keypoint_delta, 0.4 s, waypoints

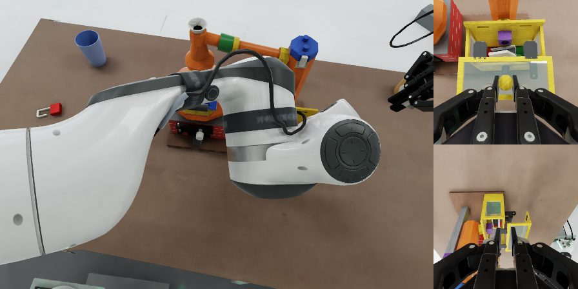R 371 459 335, -41 91 -1, -11 -6 -99, 17. L 173 564 298, 8 87 49, 99 0 -16, 22. Camera 763, 1 89 46, 100 -1 0

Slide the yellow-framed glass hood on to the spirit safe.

R500500500500500504499500495 L502504515477500503521500495
